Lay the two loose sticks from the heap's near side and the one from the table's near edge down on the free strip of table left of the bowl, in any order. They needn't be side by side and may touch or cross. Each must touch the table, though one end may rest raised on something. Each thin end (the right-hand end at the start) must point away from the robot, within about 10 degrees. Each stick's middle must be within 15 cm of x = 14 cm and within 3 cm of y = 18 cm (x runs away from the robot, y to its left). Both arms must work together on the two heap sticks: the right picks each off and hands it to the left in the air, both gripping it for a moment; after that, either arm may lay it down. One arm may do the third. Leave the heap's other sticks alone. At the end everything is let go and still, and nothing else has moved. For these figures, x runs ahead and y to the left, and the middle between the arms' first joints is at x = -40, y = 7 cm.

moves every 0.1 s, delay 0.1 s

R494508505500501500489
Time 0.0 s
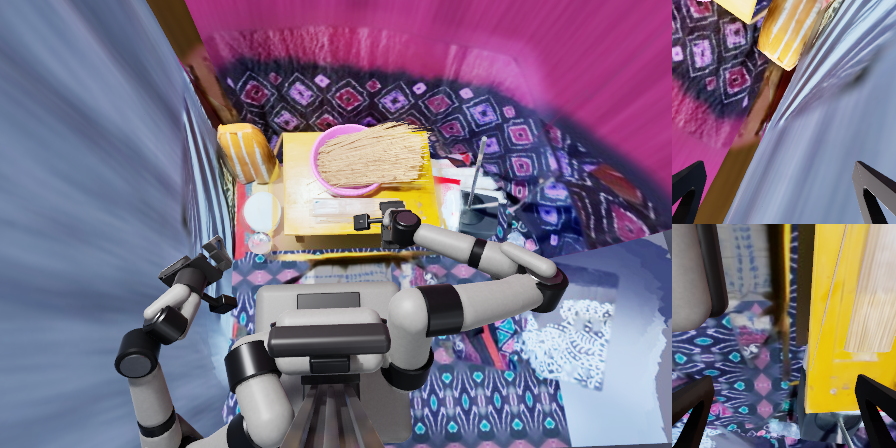C573 R540767327502600502498498600089e595682276 L428701297495562578417541462089e424719190

R488515510500502500489 L498499500
R478528517499503501470 L498499500
R472533525500504501477
R468537526500505501465e475540536
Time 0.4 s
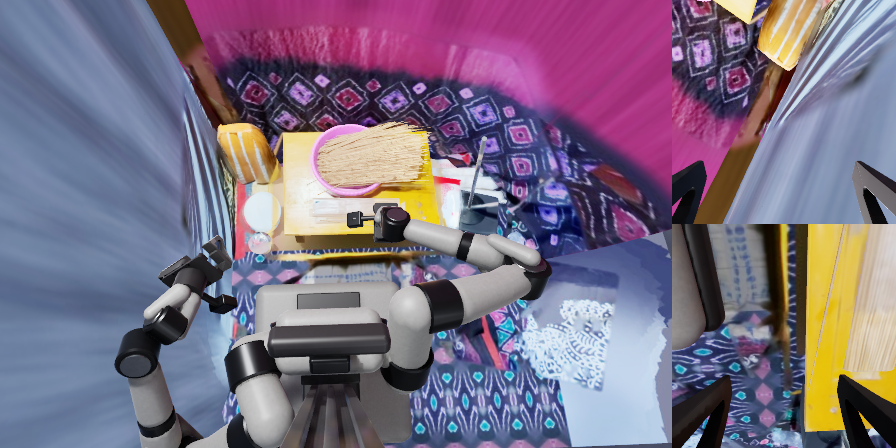C573 R533777333502600500503500600053e590691284 L428701297495562578417541462089e424719190

R466537524500505502478
R471531520500504502482
R475527516499503501495
R483519513500503500500
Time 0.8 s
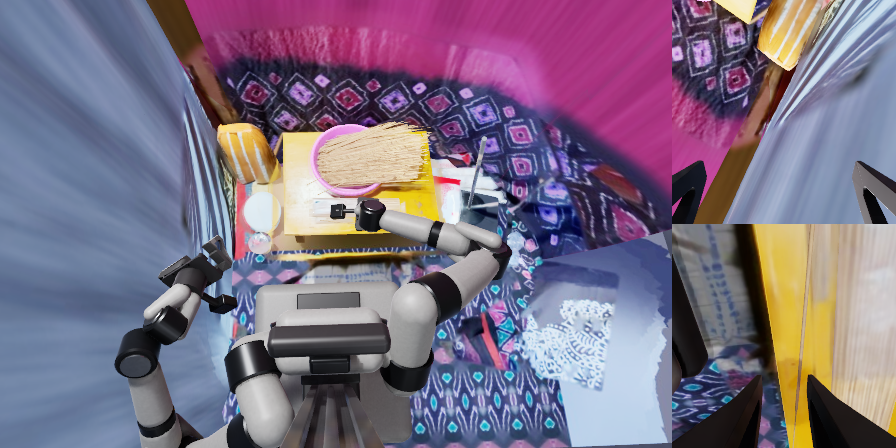C573 R522790340500600498509502600025e581704294 L428701297495562578417541462089e424719190

R486513512
R493506507
R499502505
R501499504
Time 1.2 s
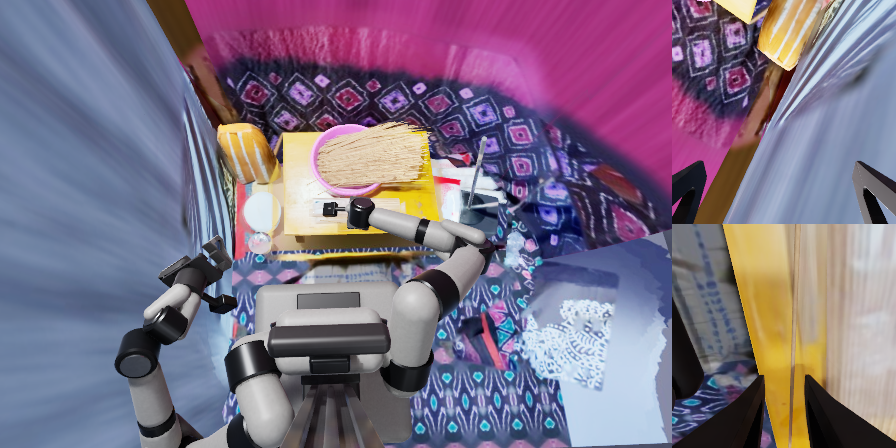C573 R518793342500600498510502600025e577709297 L428701297495562578417541462089e424719190

R502500504
R502499504
R502499504
R501500503
R501500502
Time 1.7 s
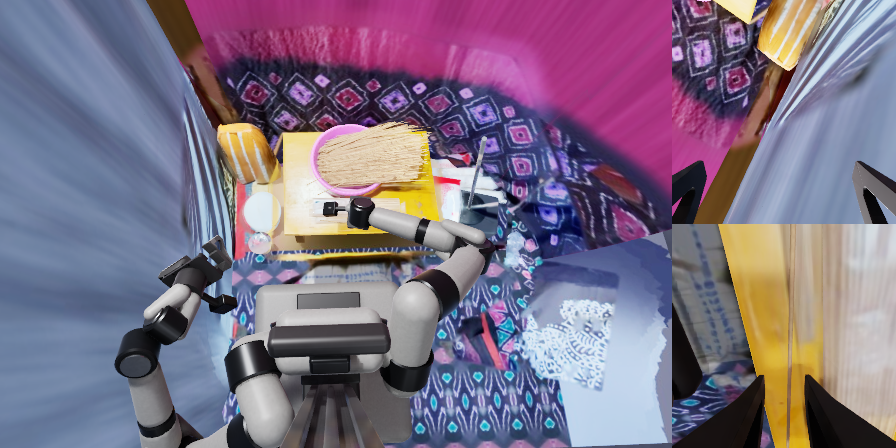C573 R518793343500600499510501599025e577709297 L428701297495562578417541462089e424719190

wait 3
R500502500
R500504500
R500506500
R499505500
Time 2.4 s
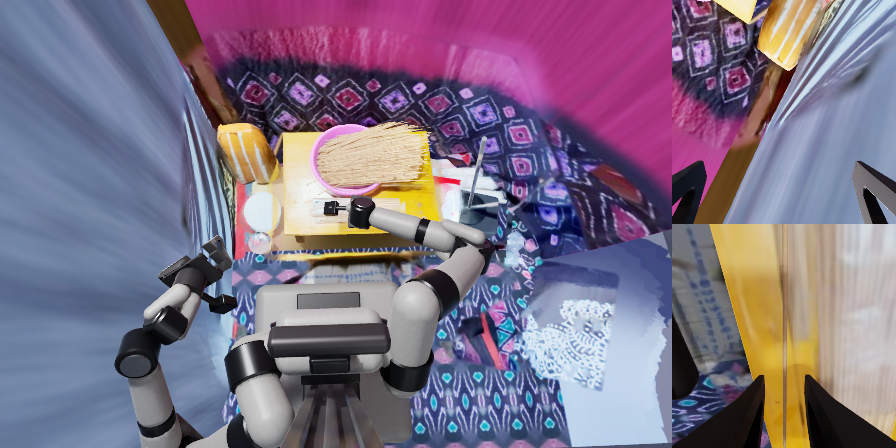C573 R519794343501600500511500599025e576709297 L428701297495562578417541462089e424719190

R499505500500499501494
R498505500500499501494
R500507500
R500505500
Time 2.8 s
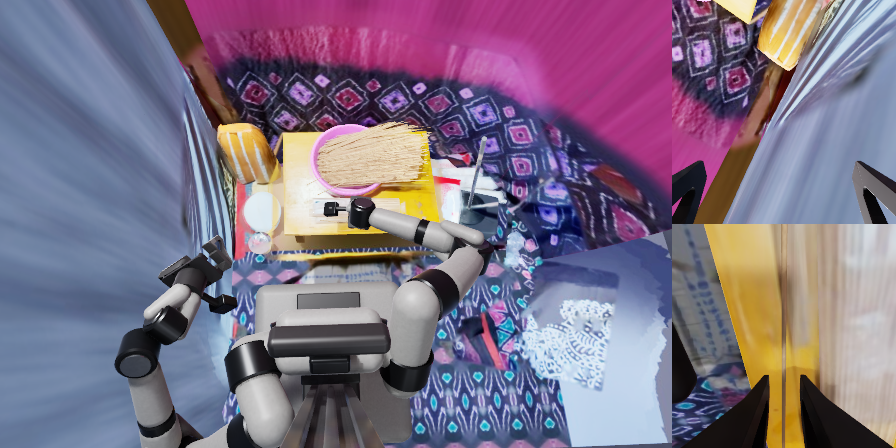C573 R519796344501600500511500599019e576710296 L428701297495562578417541462089e424719190

R498505499
R498505499
R499507499
R498505499
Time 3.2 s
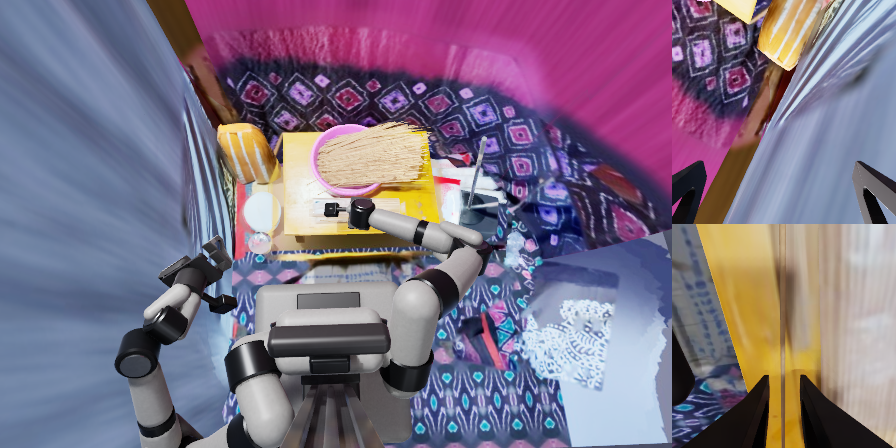C573 R519798343500600500511500599019e576711296 L428701297495562578417541462089e424719190

R498505499
R498505500
R499506499
R498505499
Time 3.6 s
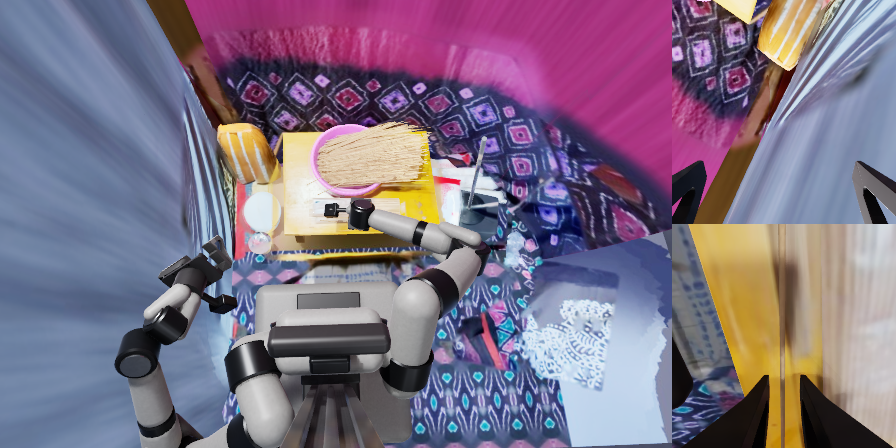C573 R519800343500600500511500599019e575712296 L428701297495562578417541462089e424719190

R498505499
R500500500
hold
hold
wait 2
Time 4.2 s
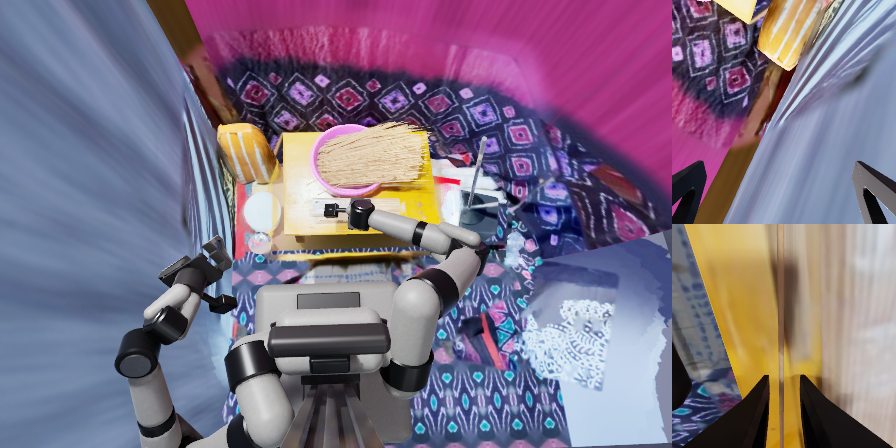C573 R519800344500600500510500599019e575713296 L428701297495562578417541462089e424719190

R499501499500500500493
R499502499500500500493
R500502499500500500489
R501502499500500500493
R501502499
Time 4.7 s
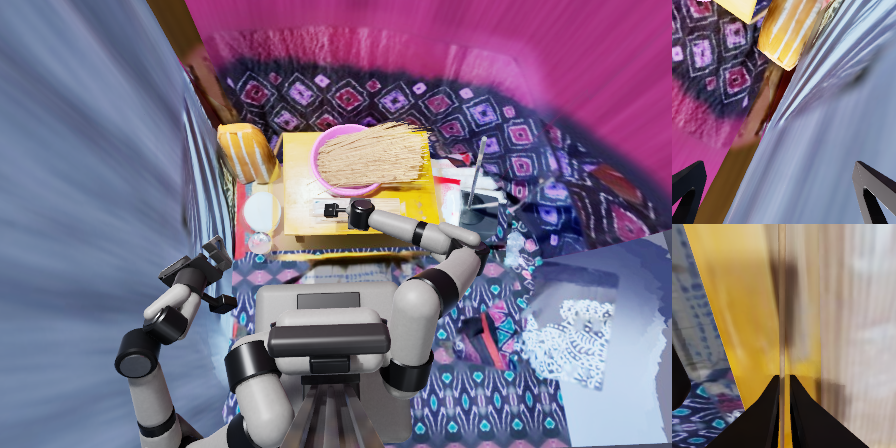C573 R519800344500600500510500599002e575712296 L428701297495562578417541462089e424719190

R500502499
R499501499
R499501499
R500488499
R500474499
R500462500
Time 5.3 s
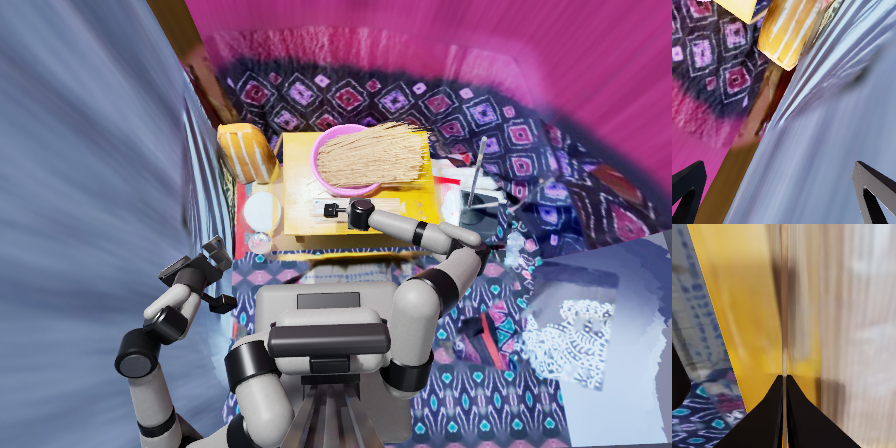C573 R518796344499600501509499600002e576710296 L428701297495562578417541462089e424719190

R501458500
R502475498
R502491498
R502500496
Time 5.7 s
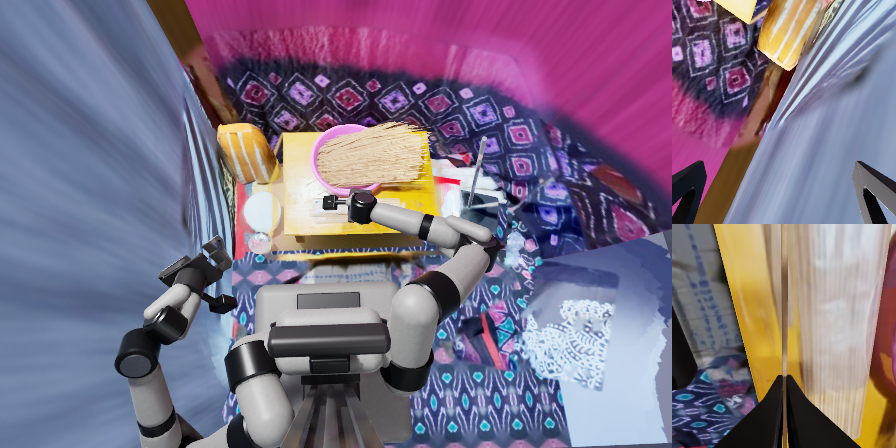C573 R518785346499600503509498600002e578704297 L428701297495562578417541462089e424719190

R502502495
R501501496
R501501497
hold
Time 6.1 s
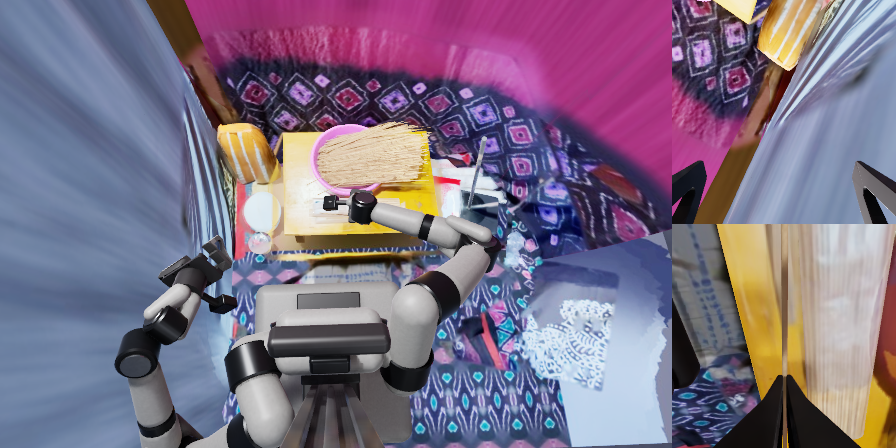C573 R518785345500600501510499600002e578704297 L428701297495562578417541462089e424719190

hold
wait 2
R489495501500495500500
R478490502500489500500
R465485508501478500500
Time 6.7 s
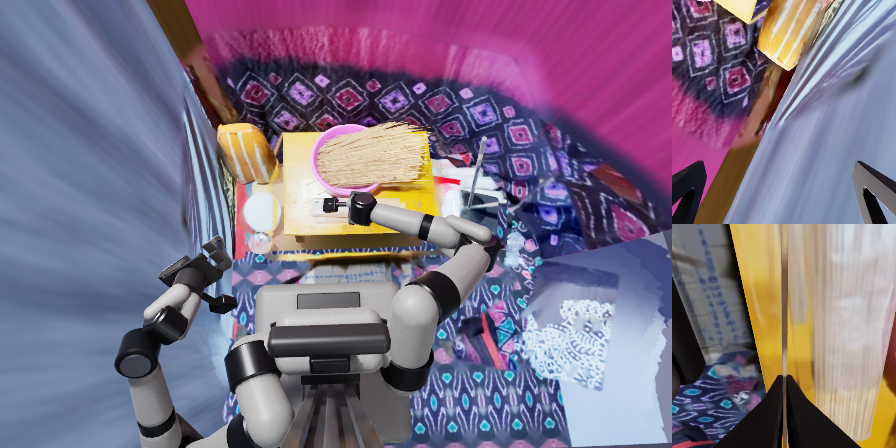C573 R516785342500600498504502600002e576701299 L428701297495562578417541462089e424719190

R459483514502471500500
R460485515502468500500
R461487515503467501500
R463492514502466501500
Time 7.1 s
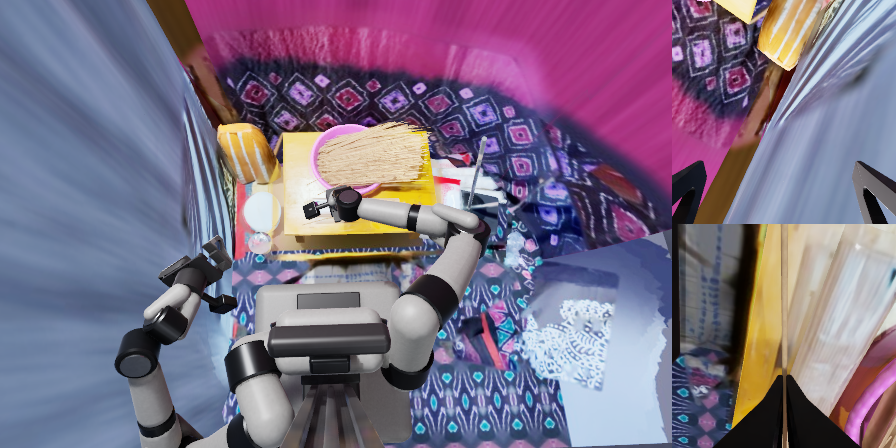C573 R500780346500600499461501592002e568696304 L428701297495562578417541462089e424719190

R465495514502466500500
R466498514502466500500
R465499514501466500500
R464500515501466500500
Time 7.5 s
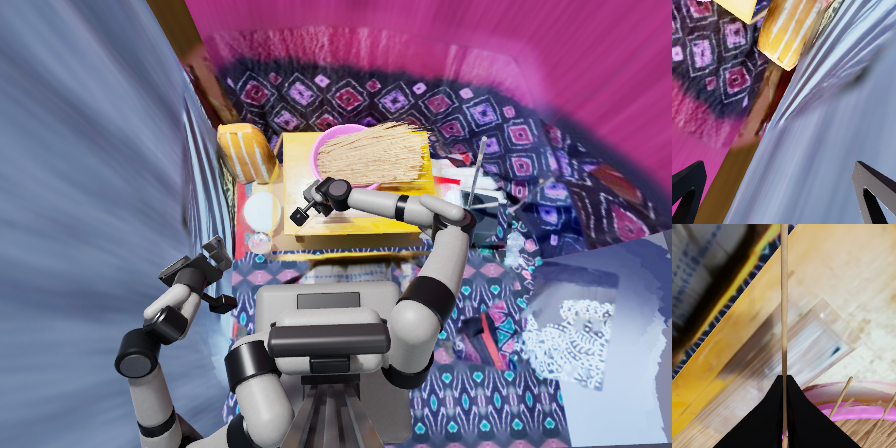C573 R488780349501600498422502563002e559695308 L428701297495562578417541462089e424719190

R462498516502466500500
R460502514501467500500
R459505513500468501500
R462513512500472501500
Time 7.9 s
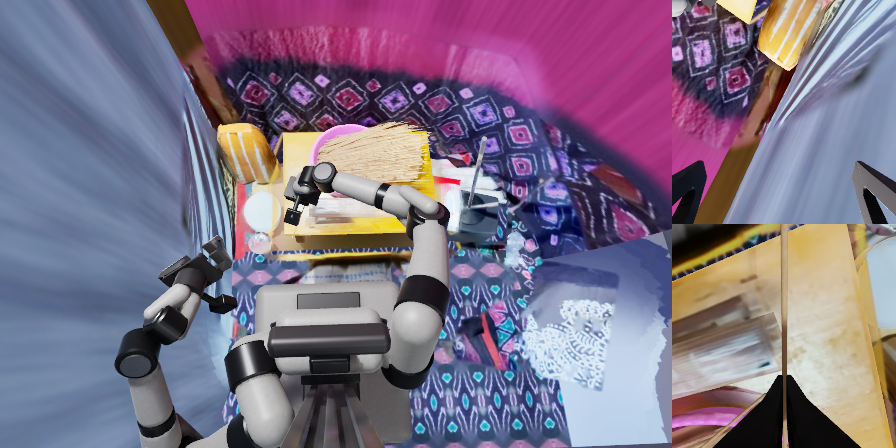C573 R474781356501600500402501521002e545698312 L428701297495562578417541462089e424719190

R464519510500475501500
R470527506500484502500
R475531503499492502500
R484530500499497502500
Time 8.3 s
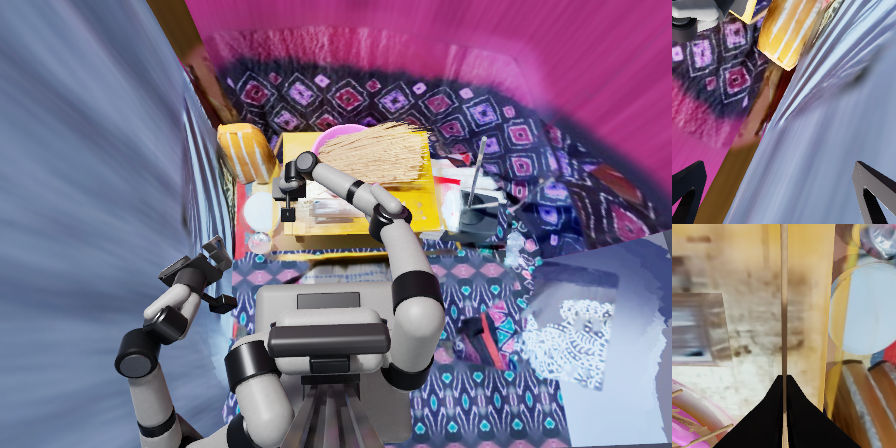C573 R465791361502600501400502498002e528703313 L428701297495562578417541462089e424719190

R489525498
R491517498
R493512498
R494506497
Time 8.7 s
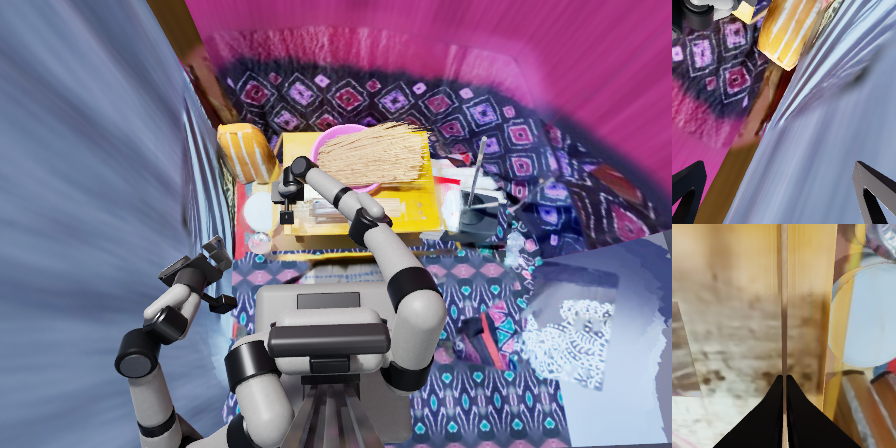C573 R464799362502600501400502498002e519707311 L428701297495562578417541462089e424719190

R495502497
R496500499
R496499499
R496500498
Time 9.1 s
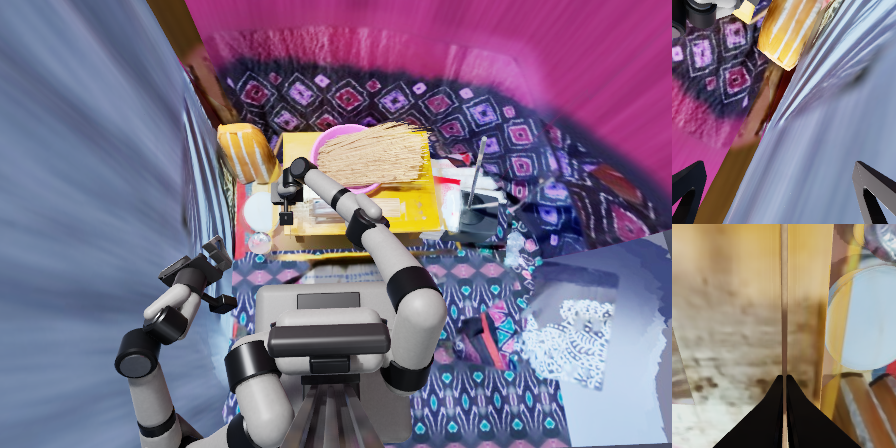C573 R463800362502600500400502498002e518707311 L428701297495562578417541462089e424719190

R496499498
R498500499
R497499500
hold
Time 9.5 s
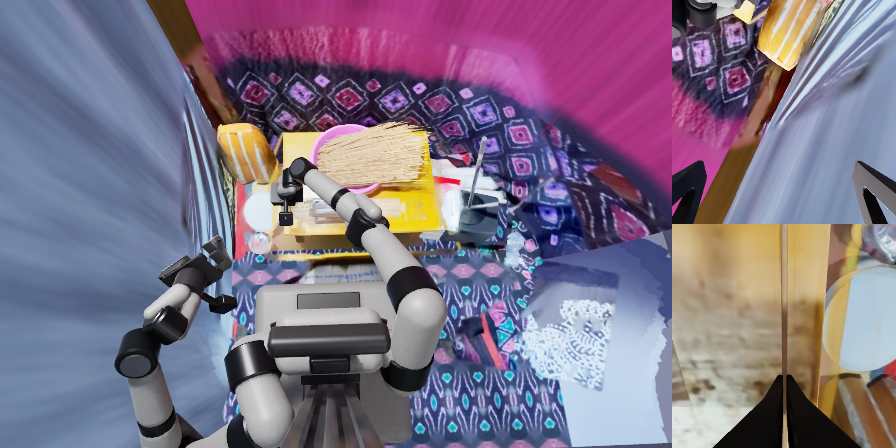C573 R462799361501600500400501497002e518707311 L428701297495562578417541462089e424719190

hold
hold
hold
R501501500500500500508
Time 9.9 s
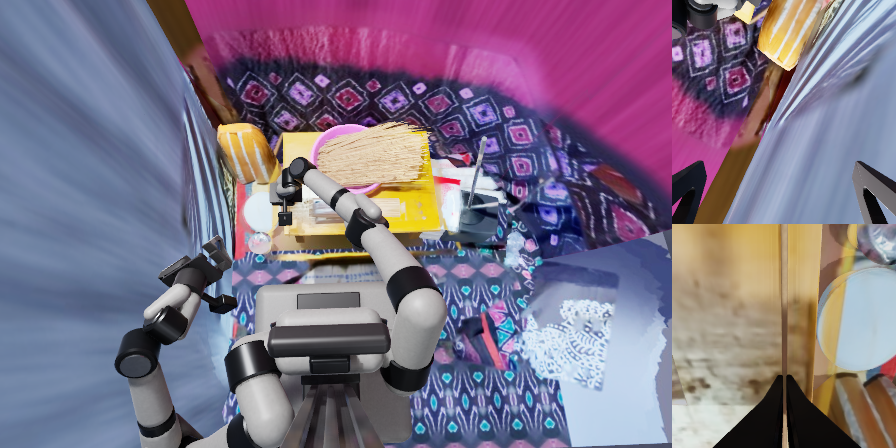C573 R462799361500600500400500497002e518707311 L428701297495562578417541462089e424719190

R501500500500500500508
R501500500500500500506
hold
hold
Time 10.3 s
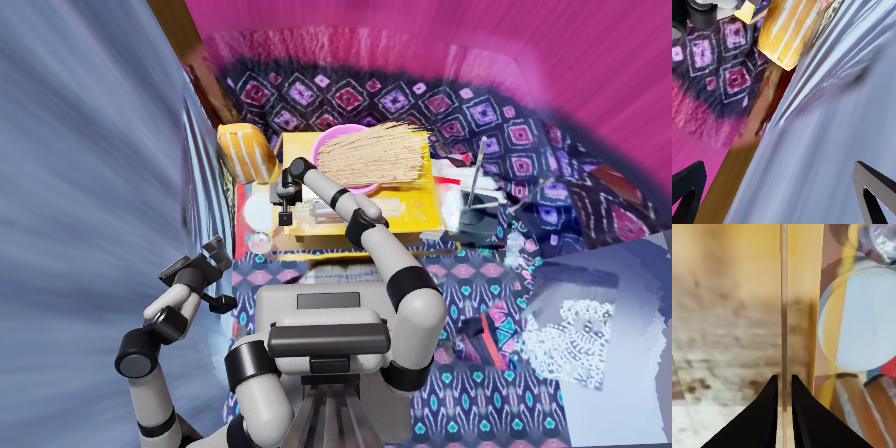C573 R462799361500600500400500497008e519706311 L428701297495562578417541462089e425719190

hold
R500487500 L505503499500502500500
R499474500 L510506498500504499500
R508461507503511498500 L518510497500507498488e510496491
R517457510504521497500 L524513497499510498488e511494489
R534469511503527496509 L526516495499513498485
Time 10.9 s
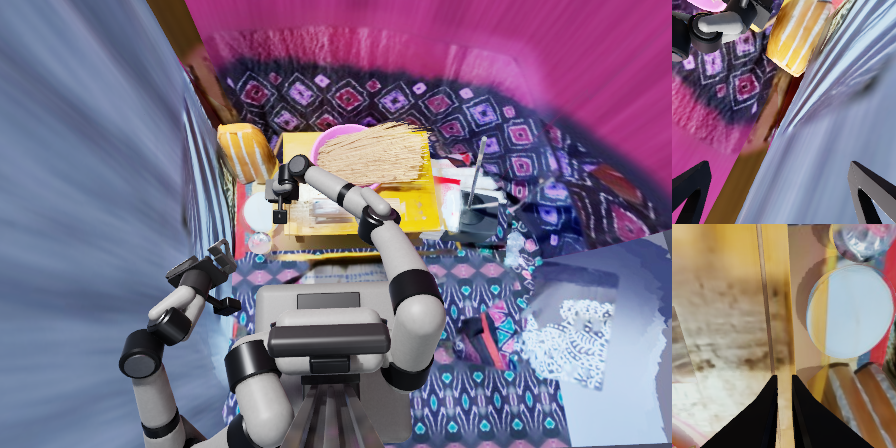C573 R461787359499600501400499509008e528702312 L434704296502562578415542469077e427719189

R543480516503530495509 L527515495500515497491
R547493514502530495511 L529516495499517496486e503500499
R542499510502529496507 L528515496499518496491e499495499
R541500509503530497505 L526517495498517496487
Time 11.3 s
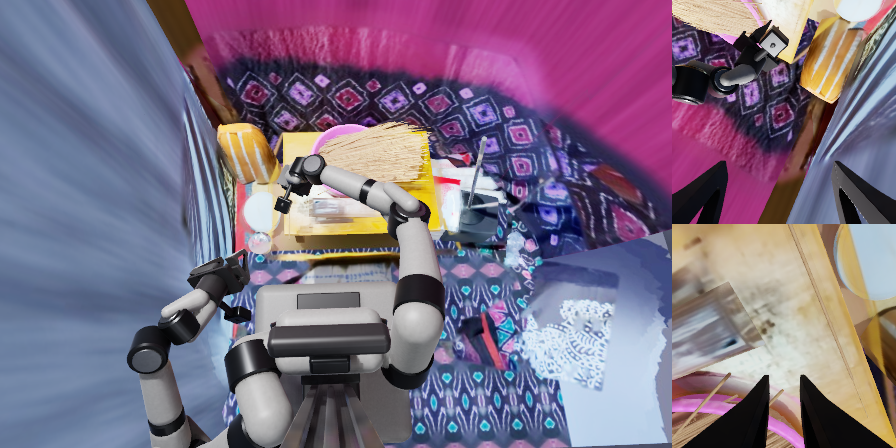C573 R476782366504600505414501551021e542697313 L446710294523562575412546489058e428720189

R541500509503530497500 L525515495499516497492
R540500510502528497500 L522512496500513498489
R537500510502526497500 L520511497500511498494e498496500
R532500508502521498500 L518509497500509498492e499492496
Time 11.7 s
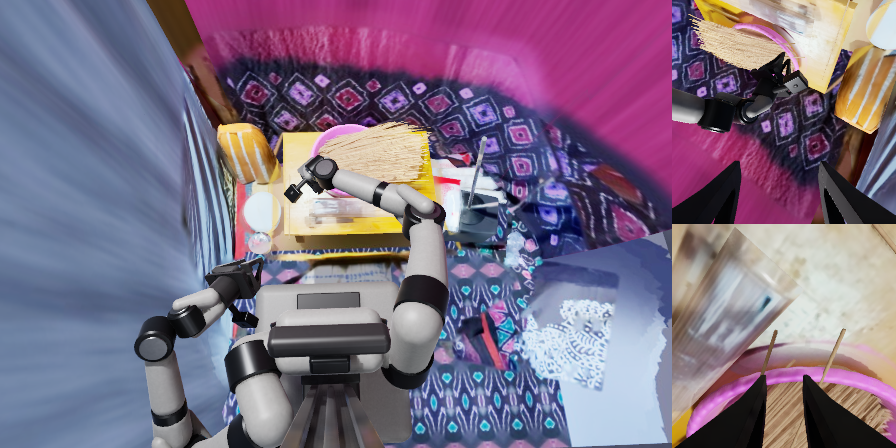C573 R491782371510599506441501581022e549697312 L454715293538561569413549505044e427721190

R529501506501516499500 L517510495499508499495
R523501505500511500500 L515508496499506499494
R519501505500509500500 L512505498500504499500
R509500502500505500500 L508502499e501493496
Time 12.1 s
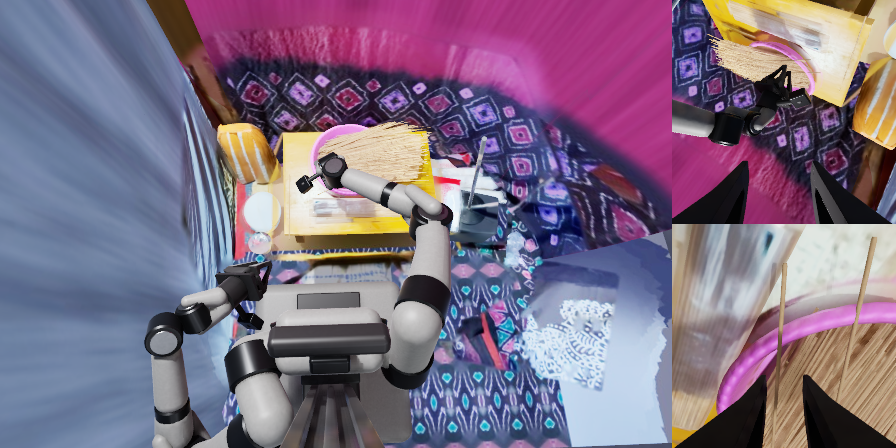C573 R501782373512599505455501590022e552696311 L459719292544562565414550510036e427720190

R503500500 L505500499e500492495
L502500499
hold
hold
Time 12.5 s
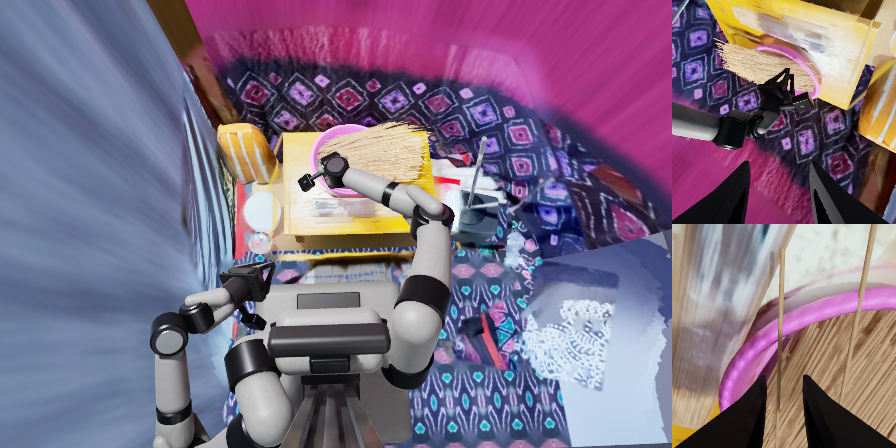C573 R501782373513599505457501590022e553697311 L460719292545562565414551512036e428719189

R511503503500502501500
R521505506
R526508506500502500500
R524510506
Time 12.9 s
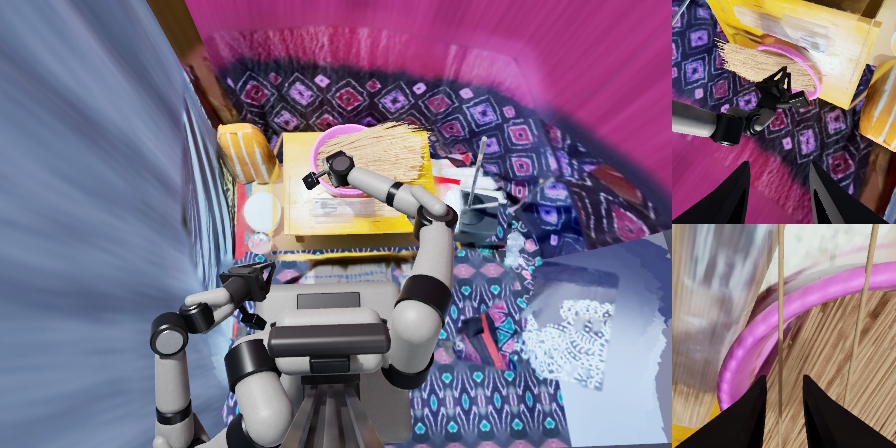C573 R507784375512599505459500591022e554697310 L461719292545561565415551512036e428718189

R515512504
R509513503
R504511502
R503508502
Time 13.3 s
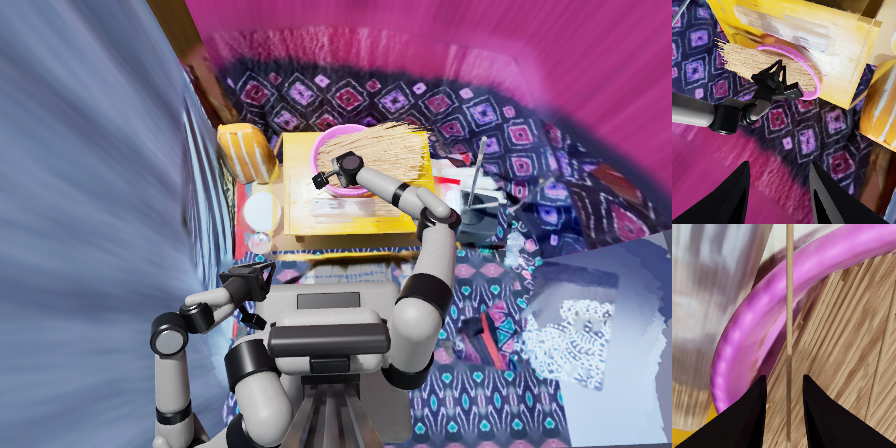C573 R513789376512599504461501592022e556699310 L461719292545561565415551512036e428718189

R500503502501500500483
R499501502501500500483
R499501501500500499492
hold
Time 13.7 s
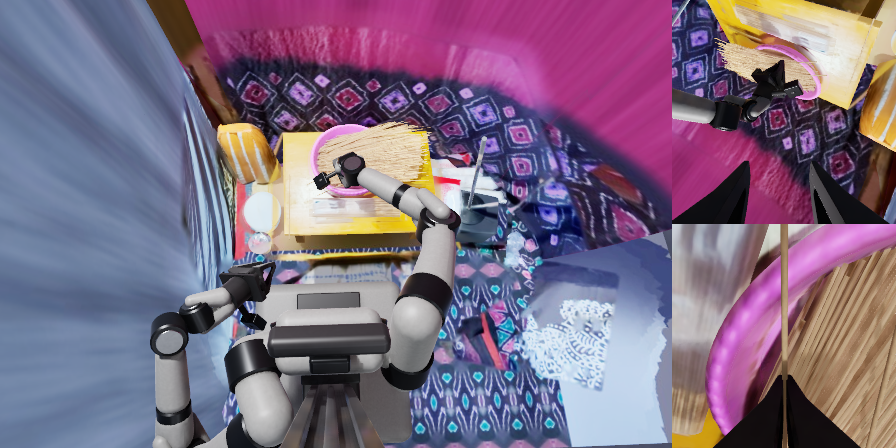C573 R513789377512599504461501592002e556700310 L461719292545561565415551512036e428718189

hold
hold
R501488500
R501474500
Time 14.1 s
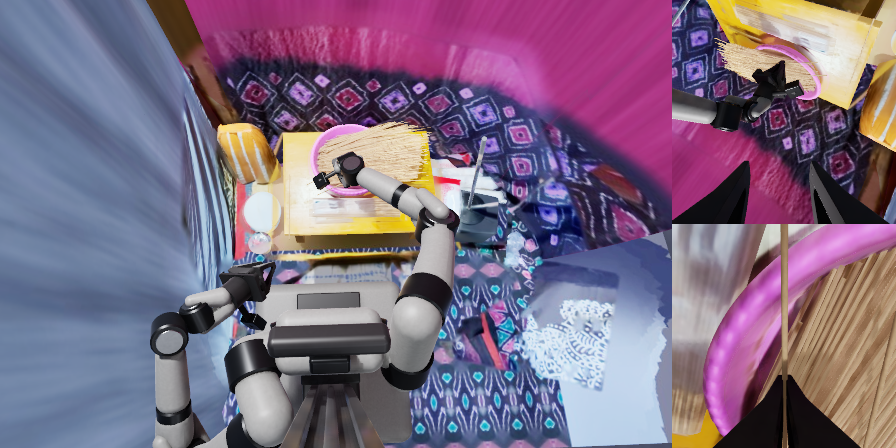C573 R512789377512599504461501592002e556698310 L461719292545561565415551512036e428718189

R499460501
R502455502
R502472501
R502489500
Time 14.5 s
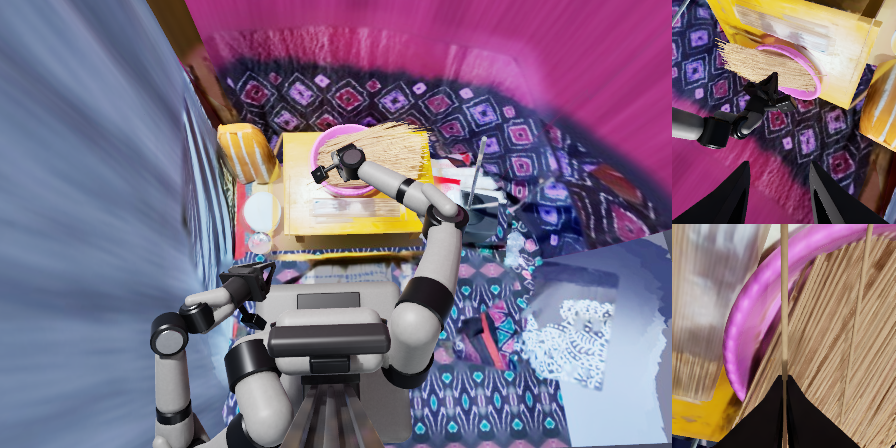C573 R512774378512599506460500592002e558692309 L461719292545561565415551512036e428718189

R501499497
R500501496
R500500497
R500500497
R500500498
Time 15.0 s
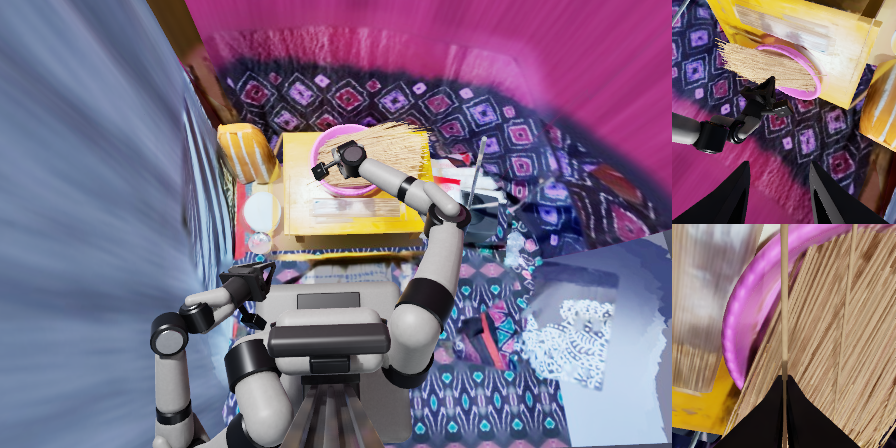C573 R512774378512599505460500592002e559691309 L461719292545561565415551512036e428718189

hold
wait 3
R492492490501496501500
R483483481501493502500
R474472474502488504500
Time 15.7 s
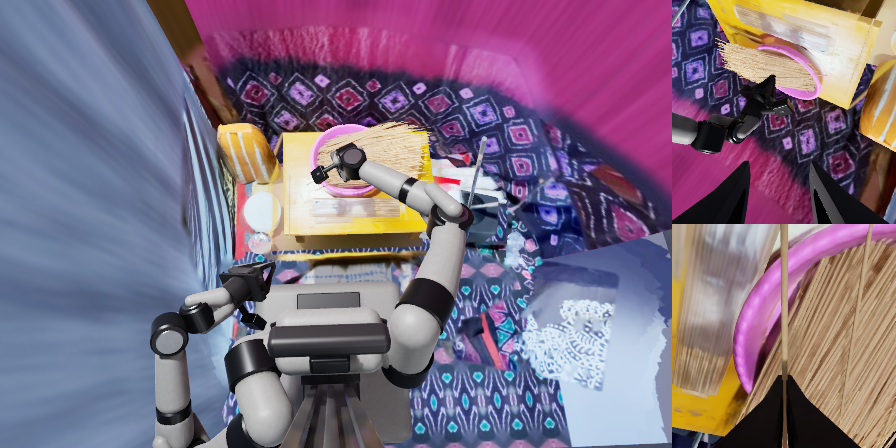C573 R509773372511599504455501590002e561689308 L461719292545561565415551512036e428718189

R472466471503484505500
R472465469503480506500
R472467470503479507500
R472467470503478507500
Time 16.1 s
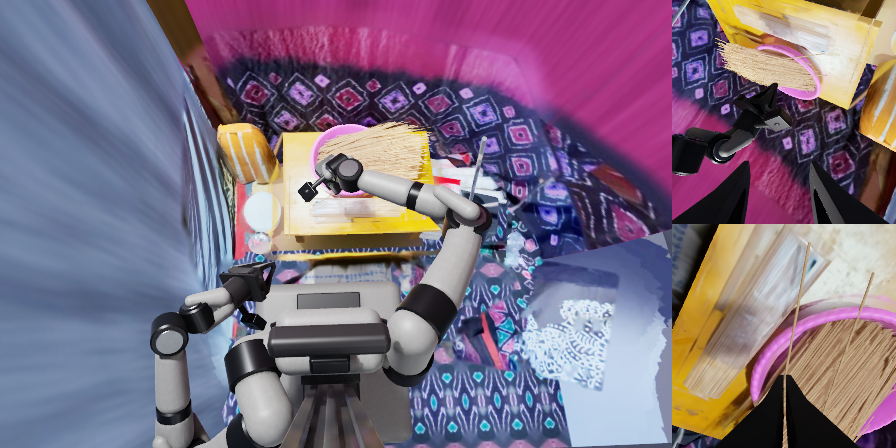C573 R497759358501600507434495575001e567681304 L461719292545561565415551512036e428718189

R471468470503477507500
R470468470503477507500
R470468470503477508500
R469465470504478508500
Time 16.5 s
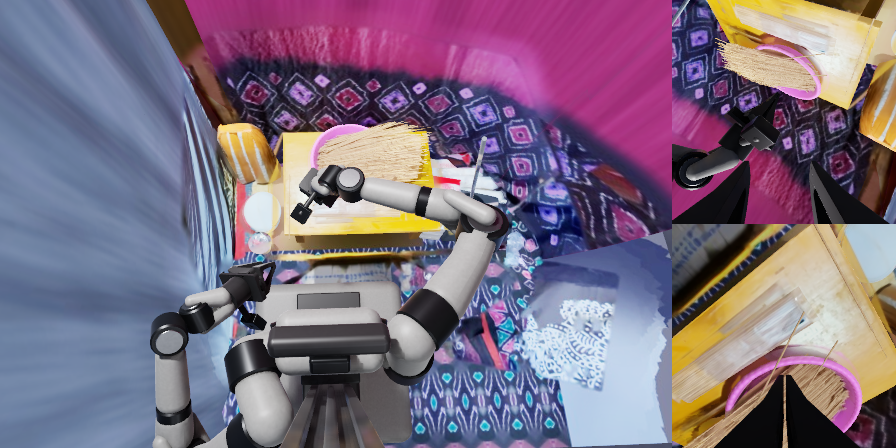C573 R486747343489599507414487549001e571675301 L461719292545561565415551512036e428718189

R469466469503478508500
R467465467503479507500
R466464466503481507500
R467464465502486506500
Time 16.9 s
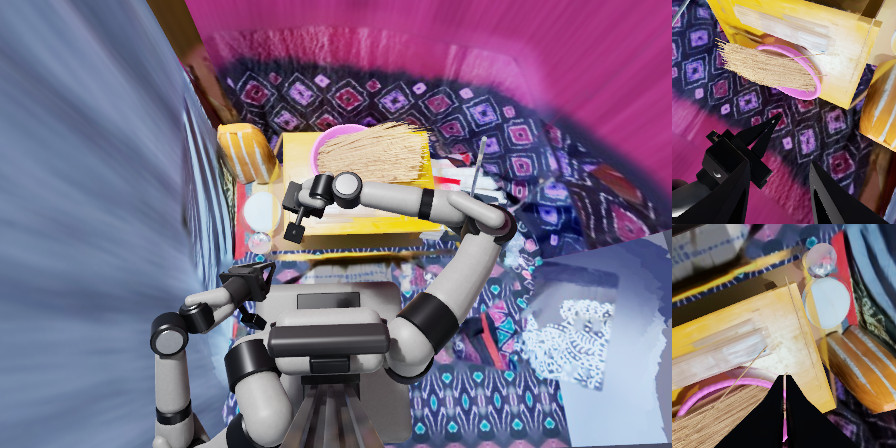C573 R474734328479598505405478522001e571671299 L461719292545561565415551512036e428718189

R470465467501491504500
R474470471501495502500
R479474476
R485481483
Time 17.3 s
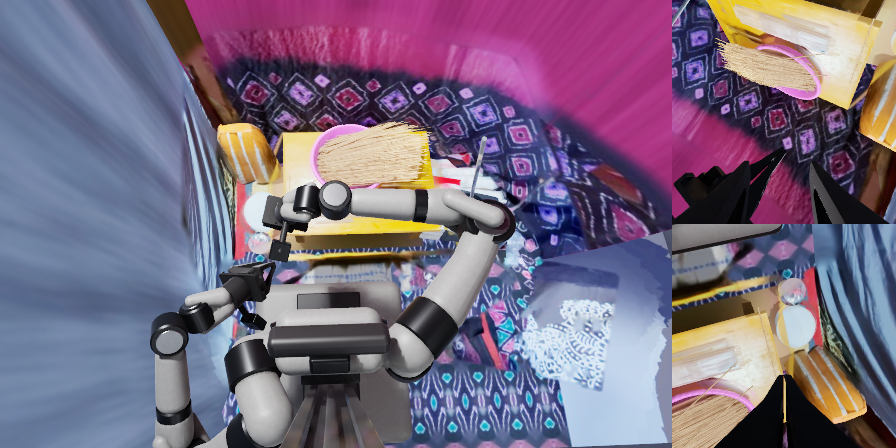C573 R465722316475597503404475515001e568667300 L461719292545561565415551512036e428718189

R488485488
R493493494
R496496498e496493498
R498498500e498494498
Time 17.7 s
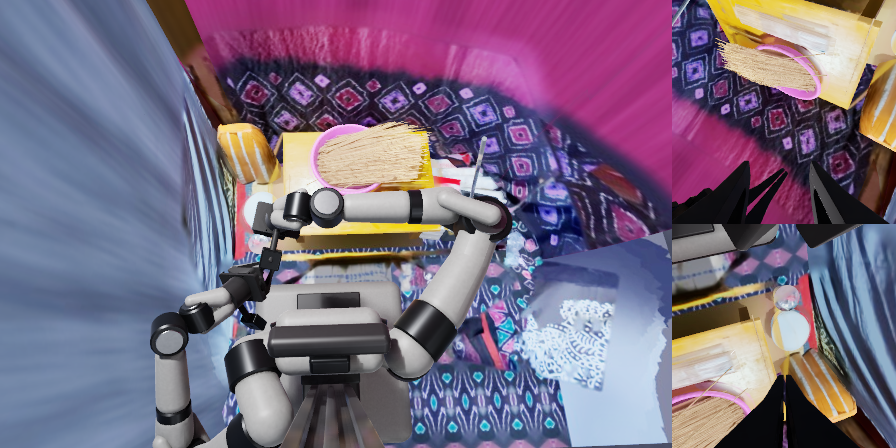C573 R462719312475597503404475514001e566664300 L461719292545561565415551512036e428718189

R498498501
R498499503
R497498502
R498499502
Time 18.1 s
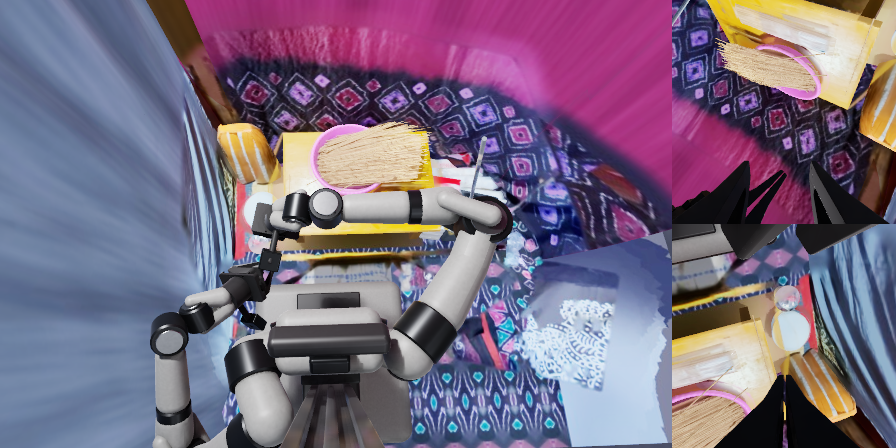C573 R462719312475597503404475514001e566663300 L461719292545561565415551512036e428718189

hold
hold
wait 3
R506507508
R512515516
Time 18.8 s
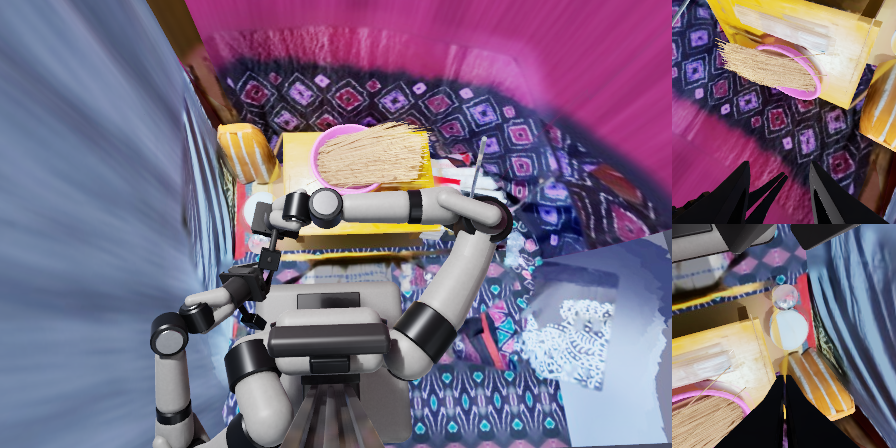C573 R462719313474597503404474513001e566664300 L461719292545561565415551512036e428718189

R521528529500503499506
R527537537499506498506
R529543538499513496508
R528544536499518495507
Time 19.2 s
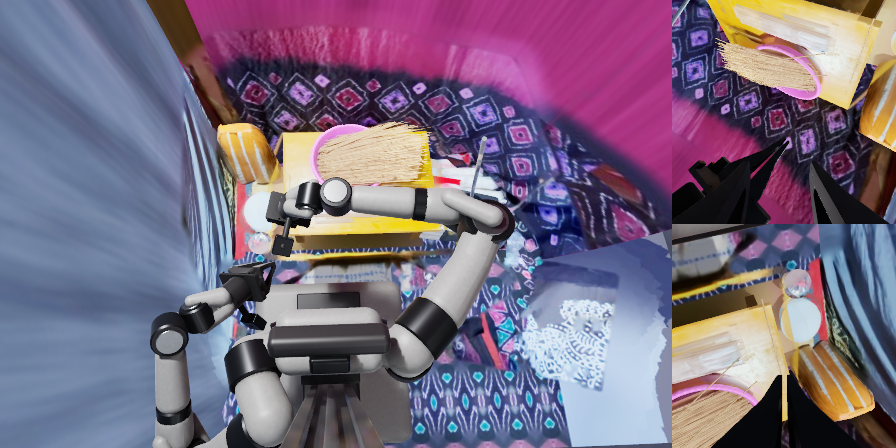C573 R471732326478597505405477521005e568669300 L461719292545561565415551512036e428718189

R525543534499522494509
R523542533498524493506
R520541529498524492508
R520542529498525492506
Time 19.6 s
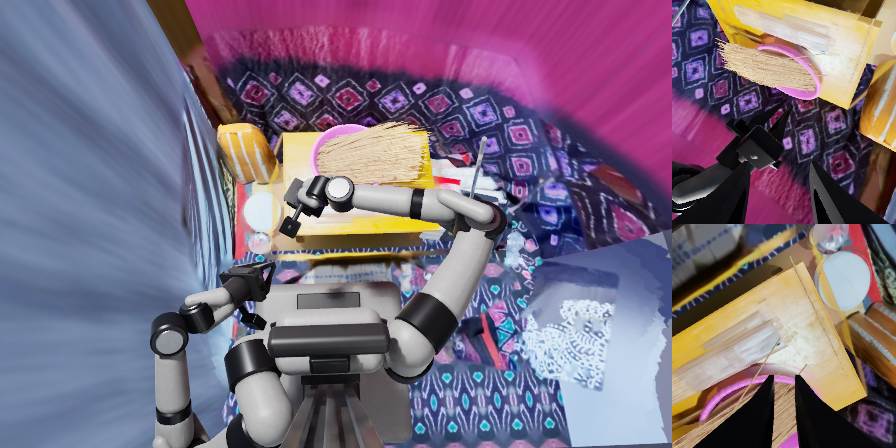C573 R481749341490599510416487552015e566675303 L461719292545561565415551512036e428718189

R521542528498524492507
R521543527498524492505
R521543527498522492500
R520543525497519493500
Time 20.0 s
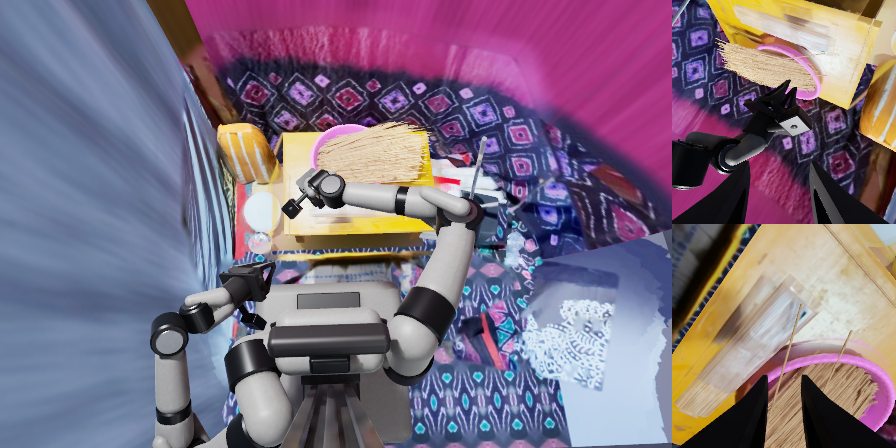C573 R489766355504599510438495578021e560683307 L461719292545561565415551512036e428718189

R518539521497515495500
R515534518498511496500
R511526513499505498500
R507518511
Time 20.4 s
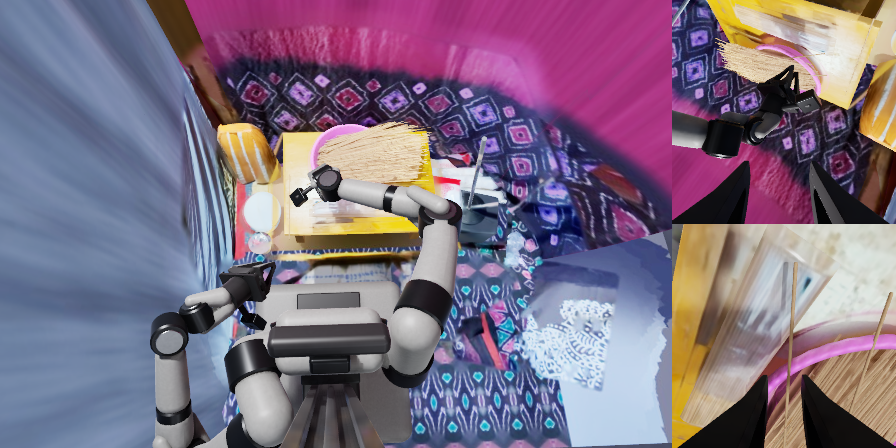C573 R497780363512599507451500587021e554691310 L461719292545561565415551512036e428718189

R502509505
R499503501
R498501500
hold
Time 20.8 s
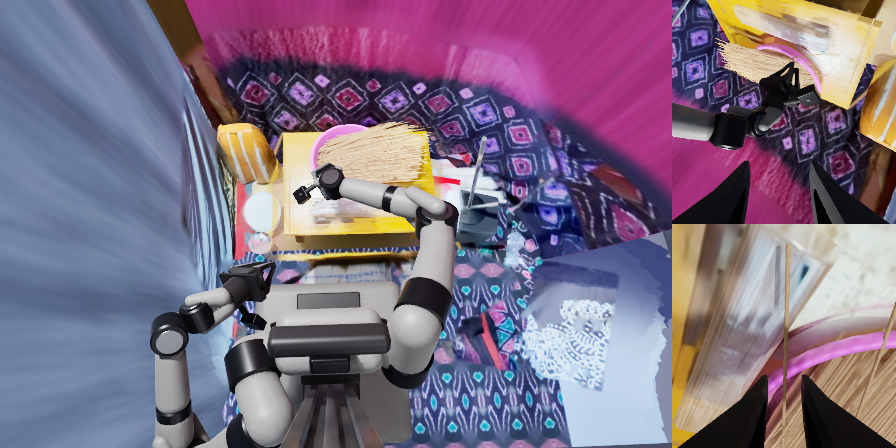C573 R498782365512599507451500587021e554693310 L461719292545561565415551512036e428718189

hold
hold
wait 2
R510501505
R520503510500501500500
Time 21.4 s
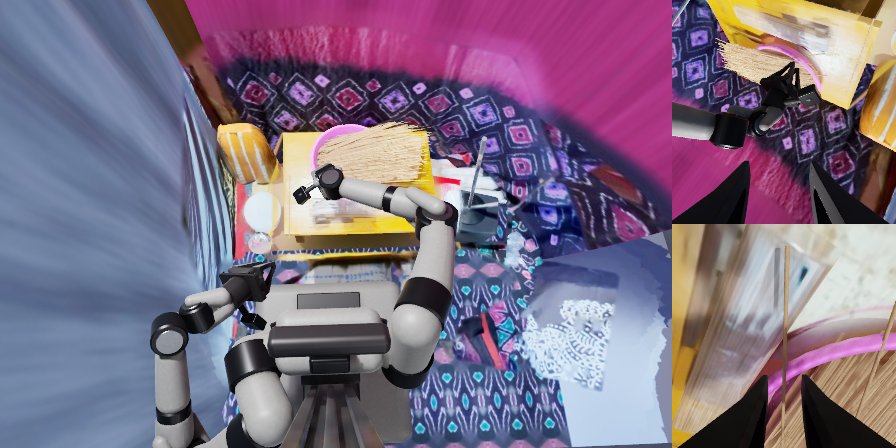C573 R497782365511599507450500586021e554694310 L461719292545561565415551512036e428718189

R530505515
R536506516499503499500
R528509512
R522511509
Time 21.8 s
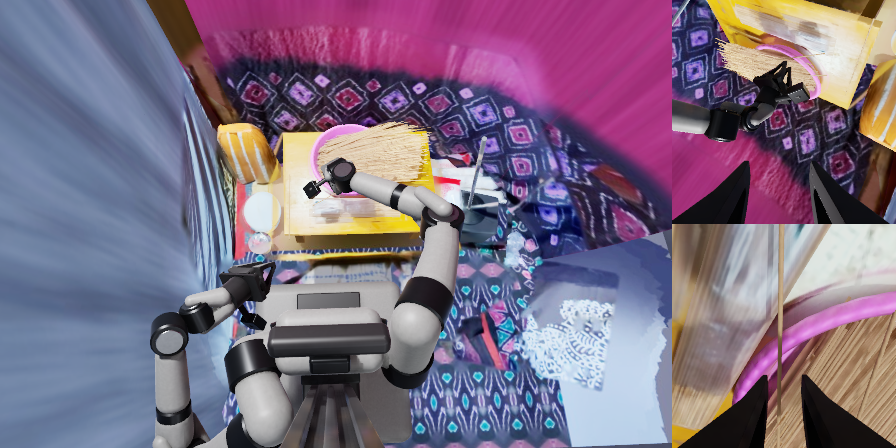C573 R507784371511599506452500587021e557695309 L461719292545561565415551512036e428718189

R514514505
R510515503
R506511502
R504508500
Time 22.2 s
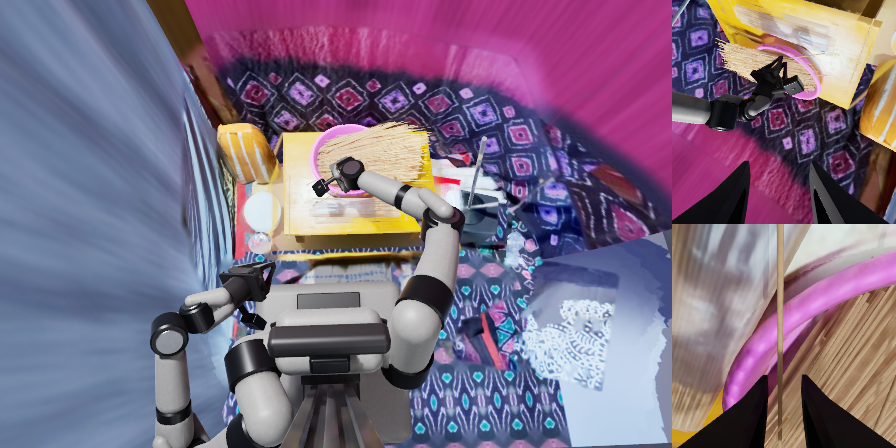C573 R512789373512599505452501588021e558697309 L461719292545561565415551512036e428718189

R500503501501500500484
R501501501500500500484
R501501500500501500494
R501501500500501499505
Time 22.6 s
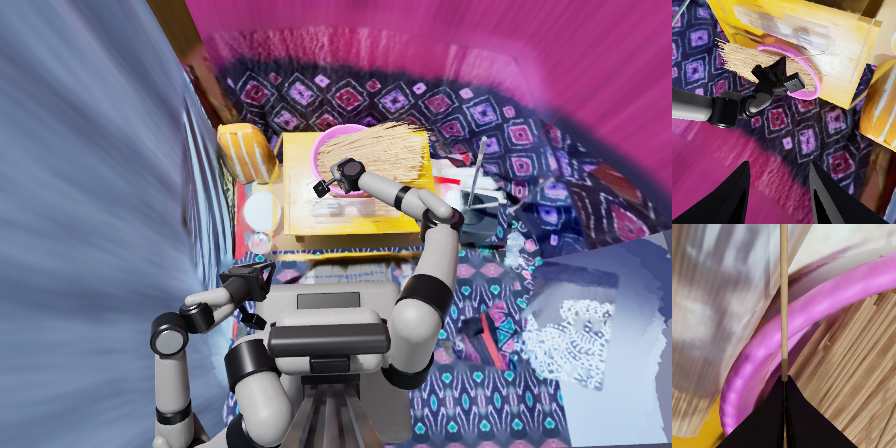C573 R512790373511599506452500588003e557697309 L461719292545561565415551512036e428718189

hold
hold
R503500500
R503500500
